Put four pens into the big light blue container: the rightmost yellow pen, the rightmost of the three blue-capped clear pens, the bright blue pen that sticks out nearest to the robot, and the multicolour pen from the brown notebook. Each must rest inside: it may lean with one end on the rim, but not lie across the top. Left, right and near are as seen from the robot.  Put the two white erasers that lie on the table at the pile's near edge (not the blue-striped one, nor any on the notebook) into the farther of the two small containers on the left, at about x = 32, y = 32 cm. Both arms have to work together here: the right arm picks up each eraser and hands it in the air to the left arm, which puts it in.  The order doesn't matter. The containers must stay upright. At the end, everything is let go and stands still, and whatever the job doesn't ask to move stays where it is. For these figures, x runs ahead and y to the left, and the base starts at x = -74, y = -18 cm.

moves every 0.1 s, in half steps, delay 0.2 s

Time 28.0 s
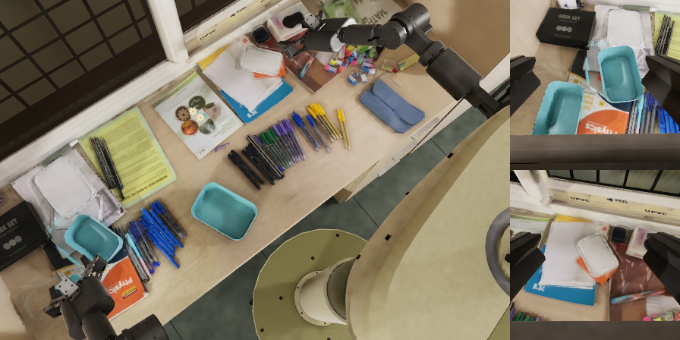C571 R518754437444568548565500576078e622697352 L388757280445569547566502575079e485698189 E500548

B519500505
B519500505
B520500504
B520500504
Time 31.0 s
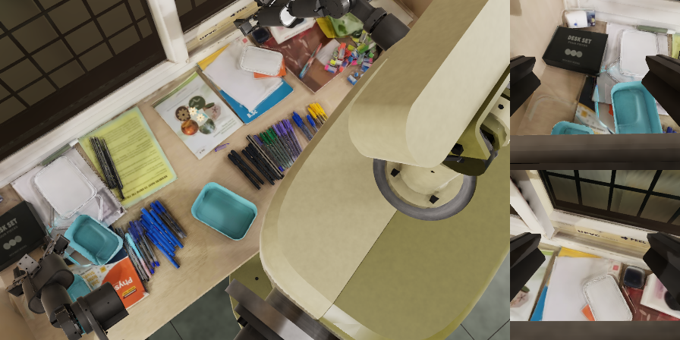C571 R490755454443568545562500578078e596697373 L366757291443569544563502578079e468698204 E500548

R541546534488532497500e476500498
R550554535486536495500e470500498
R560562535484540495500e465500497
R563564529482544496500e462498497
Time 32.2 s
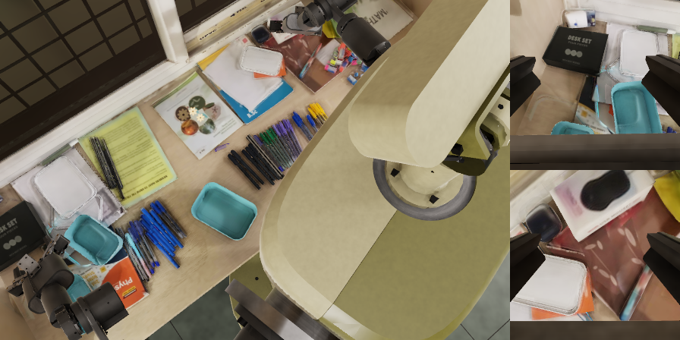C571 R527792465496588548599509492078e575696371 L366757291443569544562502578079e468698204 E500548

R543536461494536495500e465490497
R533528464495530496500e469490496
R527522466496526495500e473492498
R521516471496520495500e477492500
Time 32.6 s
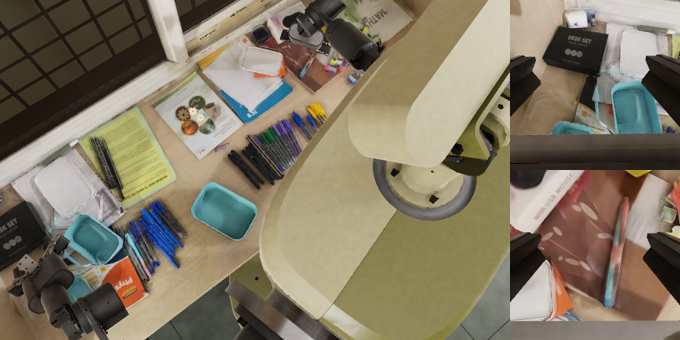C571 R538801457512590541593504463078e568694371 L366757291443569544562502578079e468698204 E500548

R514510479498514497500e484494499
R507506489502508499500e492498499
R502502496e497498500
hold
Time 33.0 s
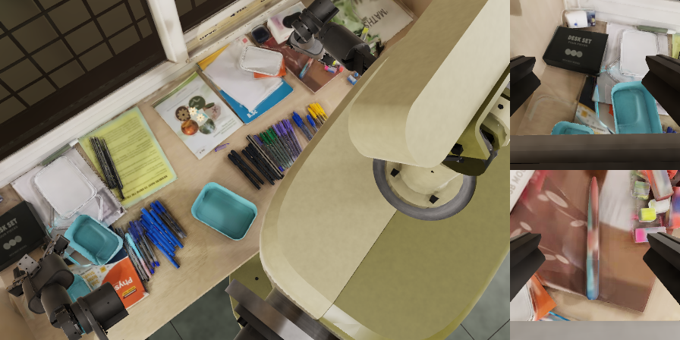C571 R542805451520590537587501450078e564693370 L366757291443569544562502578079e468698204 E500548

hold
hold
hold
R499504498496500501460
R499508498494500502460
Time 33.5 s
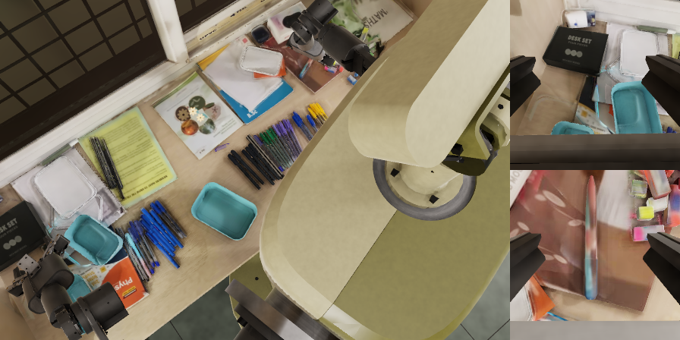C571 R542805451520590538587501450078e563693370 L366757291443569544562502578079e468698204 E500548

R498514501492500506460
R497520502488500507478
R497524502488502507500
R497524500488500507500
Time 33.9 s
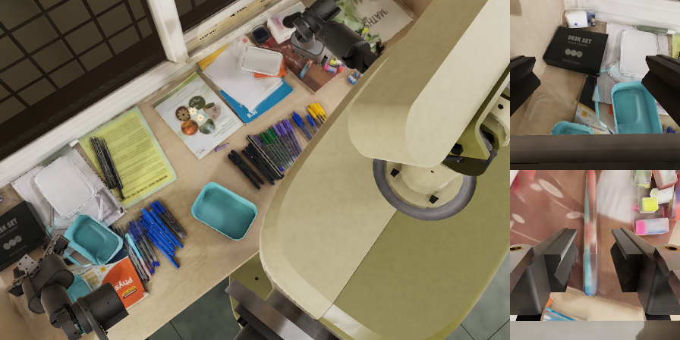C571 R542807450518593532587501451026e564692373 L366757291443569544562502578079e468698204 E500548

R497522502491500505500
R498524501495500504500
R498520504
R501518502
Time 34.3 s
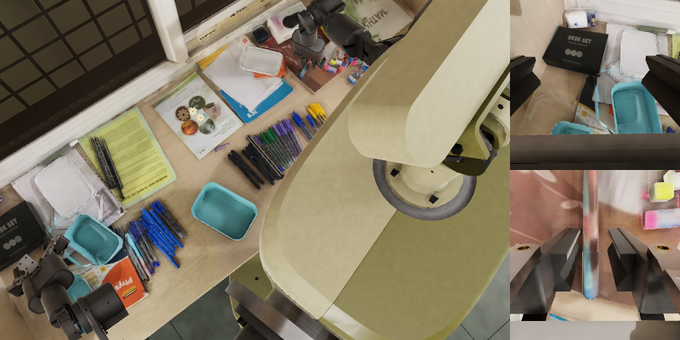C571 R541813451514596525587500450024e563691380 L366757291443569544562502578079e468698204 E500548

R501510502
R500504503
R500502500500502500476
R500500500500502500475
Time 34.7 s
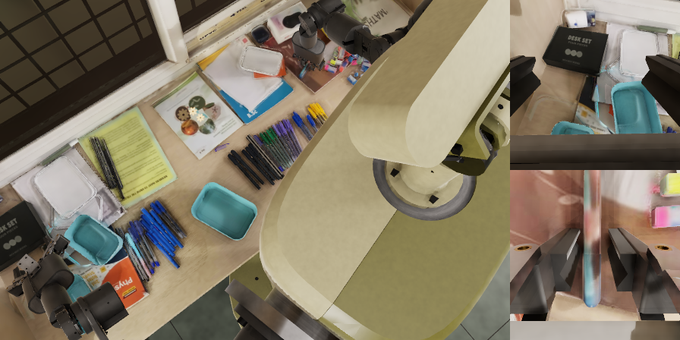C571 R541816451513596524587501451024e563691383 L366757291443569544562502578079e468698204 E500548

R497498502501500502484
R500498500500500500487
R500500497499500498487
R500500500500500500487
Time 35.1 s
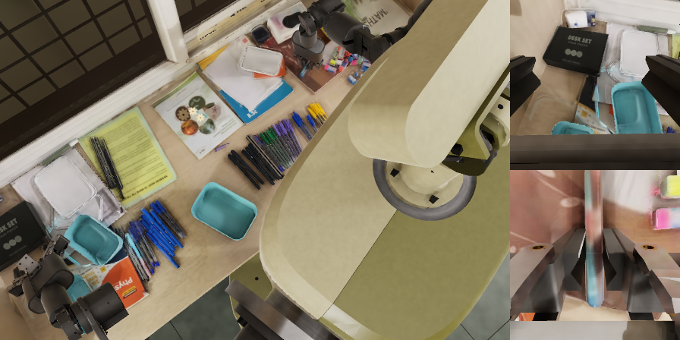C571 R541816451513596525587501450014e563691383 L366757291443569544562502578079e468698204 E500548

R500496500
R500494500
R502486499
R500478500
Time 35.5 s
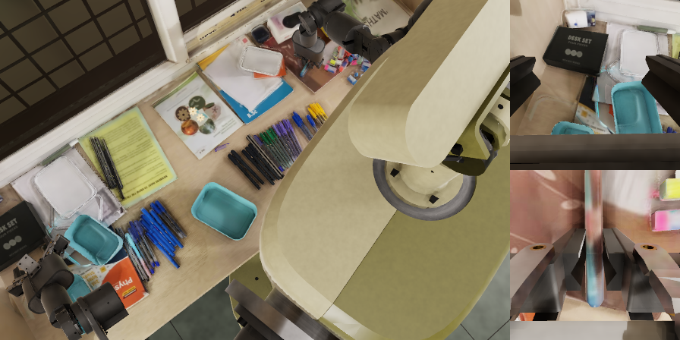C571 R541815451513596525587501450014e563691382 L366757291443569544562502578079e468698204 E500548

R500476500
R499476498
R500476497
R499476498
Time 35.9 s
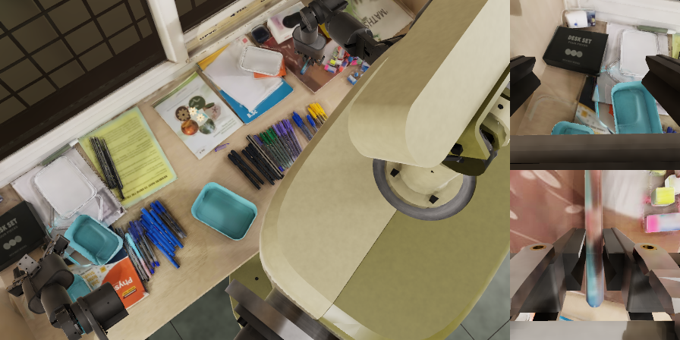C571 R541810452513596525587501450014e564692379 L366757291443569544562502578079e468698204 E500548

R499476498
R500476500
R502476499
R500474497
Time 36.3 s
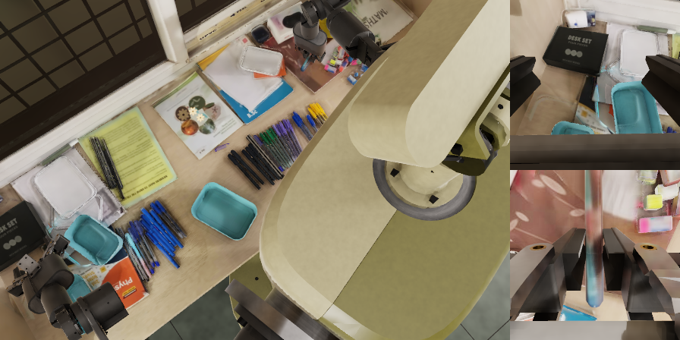C571 R541805451513596525587501450014e565693376 L366757291443569544562502578079e468698204 E500548

R499476496
R499476498
R500476500
R500478500
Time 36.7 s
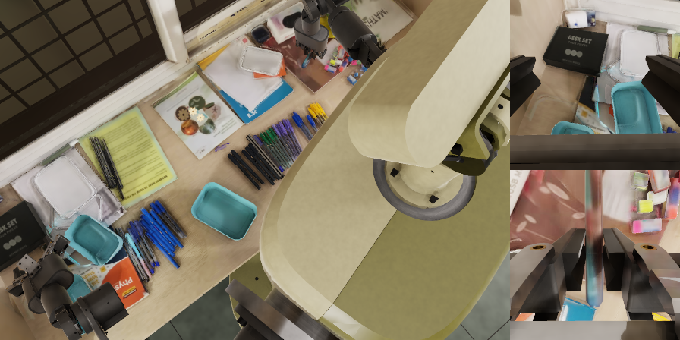C571 R541799451513596525587501450014e565693373 L366757291443569544562502578079e468698204 E500548

R500484500
R499490498
R499496498
hold
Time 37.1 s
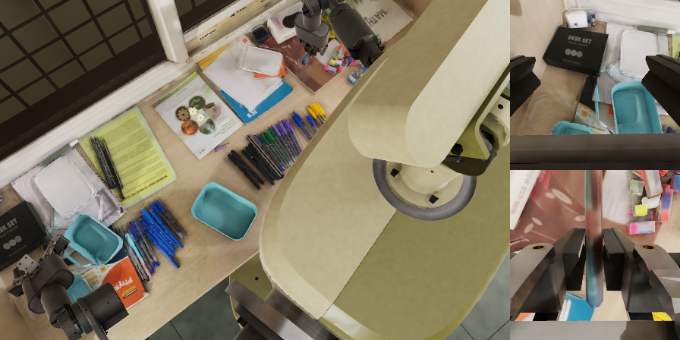C571 R541796451513596525587501450014e566693372 L366757291443569544562502578079e468698204 E500548

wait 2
R493502491499494498490e500500497
R470512468497480500490e502502486
R437524432494464502490e504502469
R411532395491450502490e507502457
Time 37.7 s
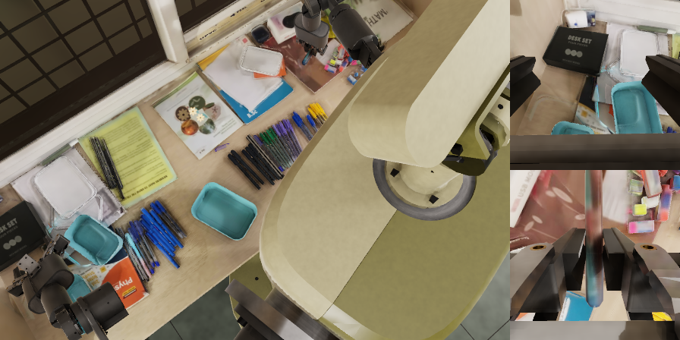C571 R540796450513596525588501453014e566693370 L366757291443569544562502578079e468698204 E500548

R390536358490436503490e511502446
R379532328489428506490e514500436
R372526293489420511490e516496429
R373514272488420514490e519494430
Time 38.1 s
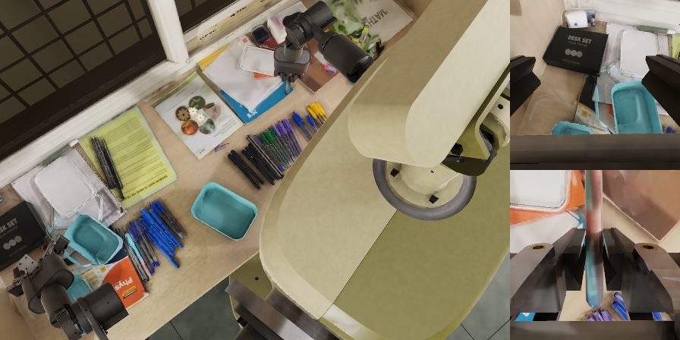C571 R516803420499598521600501501014e568694359 L366757291443569544562502578079e468698204 E500548

R383500251488422517490e519490432
R398484255489424519490e518488435
R412468259490430520490e516486442
R433460286492442519490e515486451
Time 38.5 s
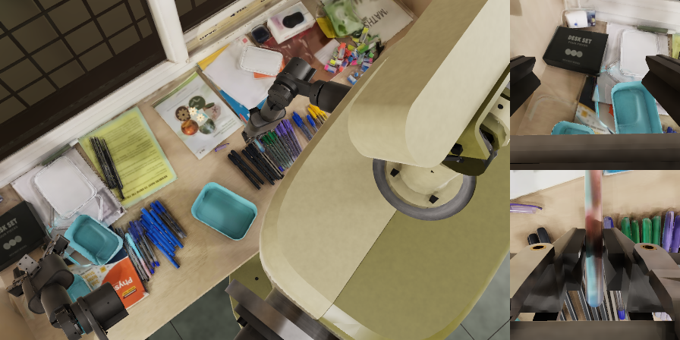C571 R493804376481598508585512551014e571692347 L366757291443569544562502578079e468698204 E500548

R448456315493450521490e514488459
R464462366495464516490e512490470
R482476421496482508490e504494482
R494492472500494503490e501498494
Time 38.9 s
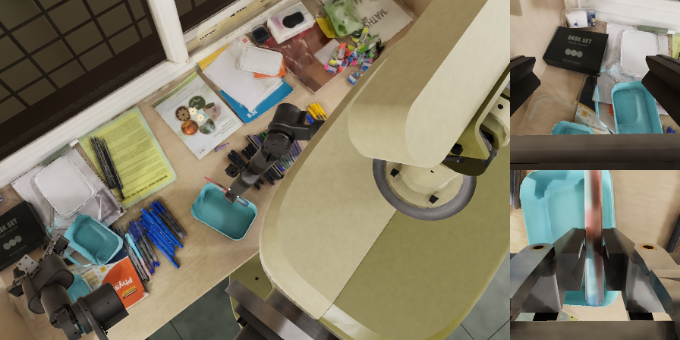C571 R479796332467594492554526580014e574690337 L366757291443569544562502578079e468698204 E500548

R499498496
hold
hold
hold
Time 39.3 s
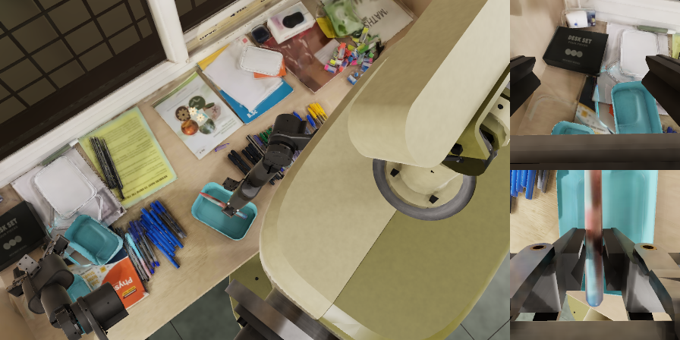C571 R478794325465593489548528583014e575689335 L366757291443569544562502578079e468698204 E500548

hold
R499504498
R500508500
R500514500e497510532
R500518500500498500490e495512542
R502524503
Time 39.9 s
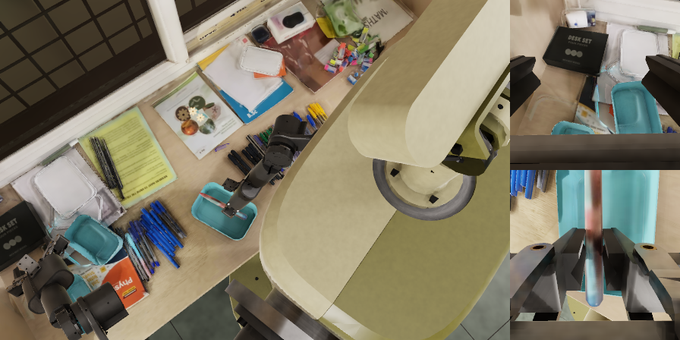C571 R478795325465593489549528583014e575689336 L366757291443569544562502578079e468698204 E500548

R500524500
R500524500500498500490
R500522500e489506531
R500522500e487504533
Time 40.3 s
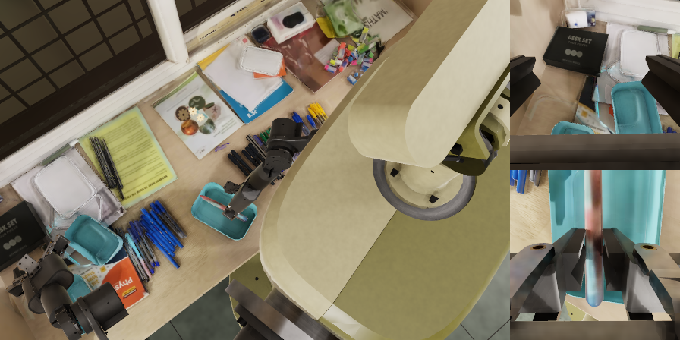C571 R478800325465593489547528584014e573691341 L366757291443569544562502578079e468698204 E500548

R500526503500496500490
R498526501
R498524501
R498522501
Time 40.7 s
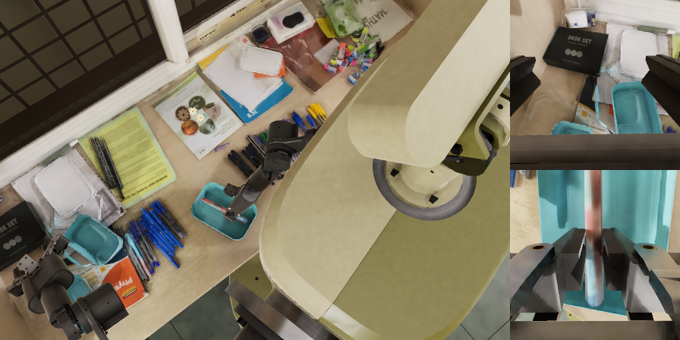C571 R478806324465593488546528584014e569691346 L366757291443569544562502578079e468698204 E500548

R498522501
R498522501
R497520500e475494520
R496514501e479496519
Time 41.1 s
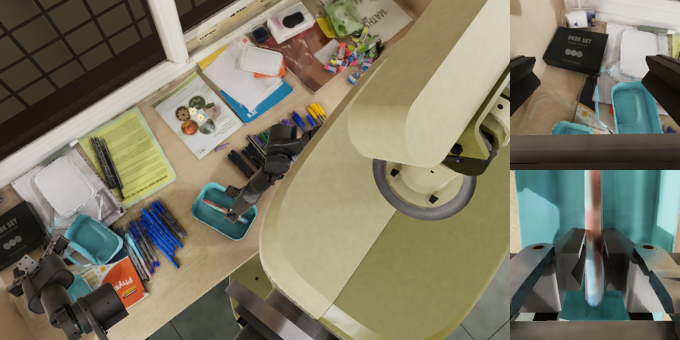C571 R479811325465593488546528584014e566690348 L366757291443569544562502578079e468698204 E500548

R498508504
R500504500501500502514
R500500500500500500508
R500500500500500500507
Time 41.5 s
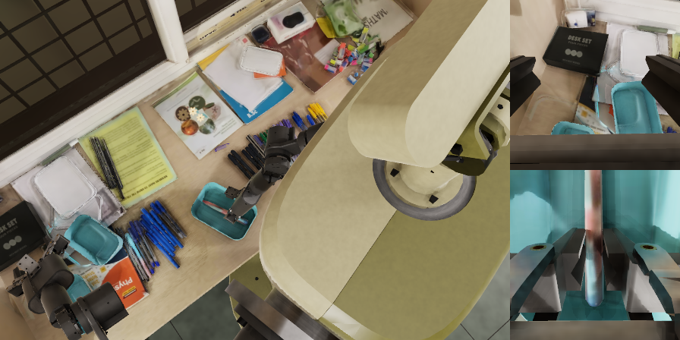C571 R478814325465593488546528584014e563689350 L366757291443569544562502578079e468698204 E500548

hold
hold
hold
R500496500
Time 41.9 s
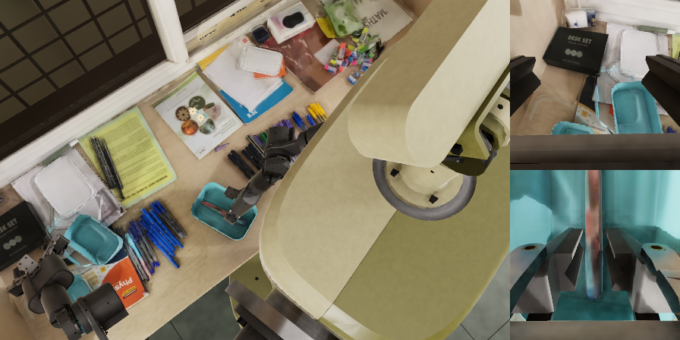C571 R478814325465593488545528585020e563689350 L366757291443569544562502578079e468698204 E500548

R500492500
R500488500
R500482500e513506510
R500478500e517508512
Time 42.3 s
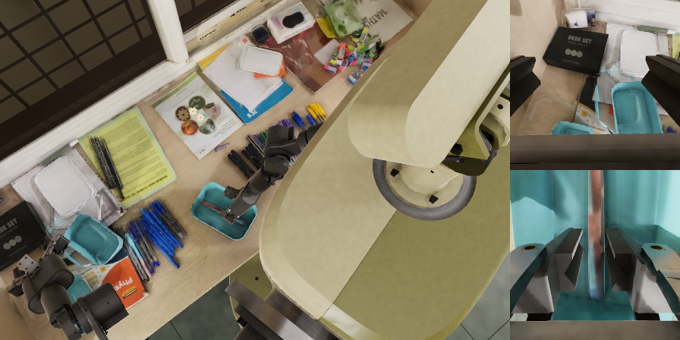C571 R477812325465593488546528584020e564690350 L366757291443569544562502578079e468698204 E500548

R504478499
R503478500
R504478499
R503478500
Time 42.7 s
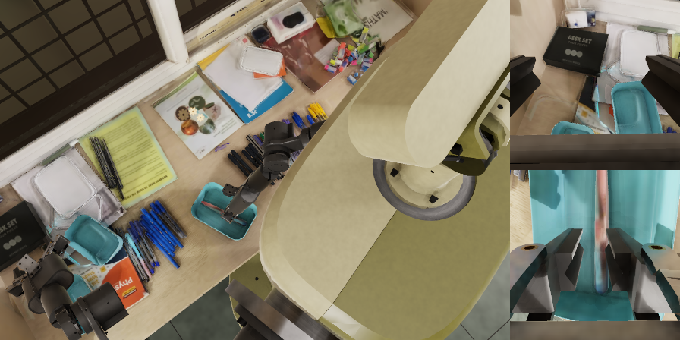C571 R477807325464593488546528584020e567691351 L366757291443569544562502578079e468698204 E500548

R503478500
R503480500
R503478500e508504517
R500478500e505504519
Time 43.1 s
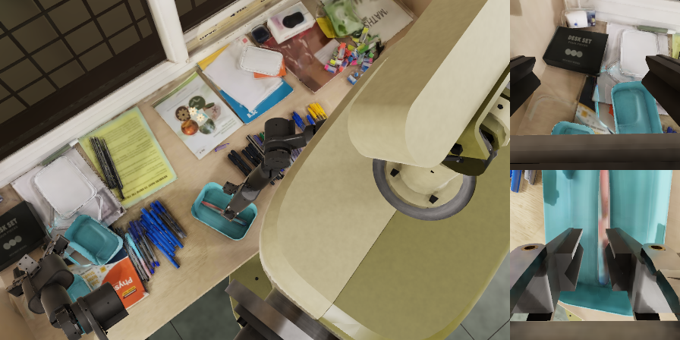C571 R477802325465593488546528584020e571692351 L366757291443569544562502578079e468698204 E500548

R502480499
R501478502
R503476500
R503478500
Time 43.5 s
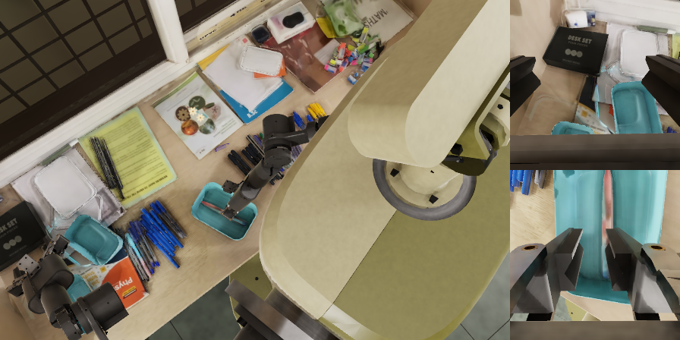C571 R477797325465593488546528584020e572693353 L366757291443569544562502578079e468698204 E500548

R500478500
R500478500
R502478499e501502514
R503486500e498502517
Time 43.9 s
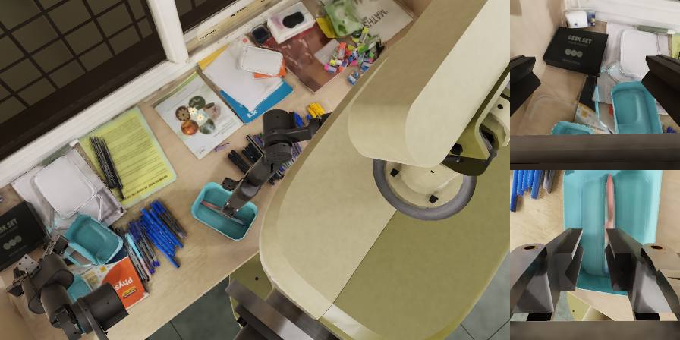C571 R477791325465593488546528584020e574693354 L366757291443569544562502578079e468698204 E500548

R501492502
R498496501
hold
hold
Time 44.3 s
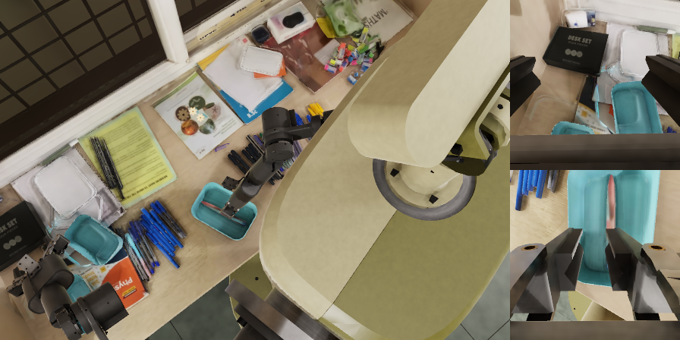C571 R478790325465593488546528584020e575694355 L366757291443569544562502578079e468698204 E500548

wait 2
R517510512500506497500e513504500
R564536547498522491500e548510500
R628568590501538484500e595516502
R690586631506548478500e631512503
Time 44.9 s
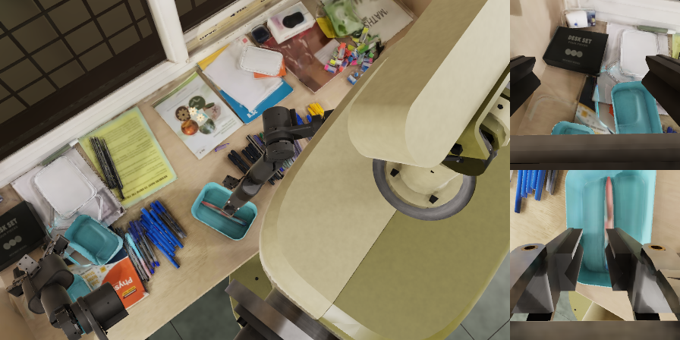C571 R480791327465593489550528582020e578694356 L366757291443569544562502578079e468698204 E500548

R720574651512550476500e646500503
R743558662517548477500e653486506
R728534650521540481500e640474509
R680512617519528485500e607472508
